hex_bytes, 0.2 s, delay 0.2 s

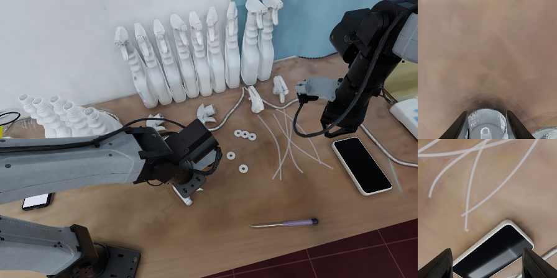R 248 429 285, 1 100 -1, 51 0 86, 54. L -100 527 208, 5 97 25, 63 16 -76, 30. Camera 552, -8 85 52, 100 9 0

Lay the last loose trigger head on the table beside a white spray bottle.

8008008008008008007378AA7496AD7BB7E086CD24
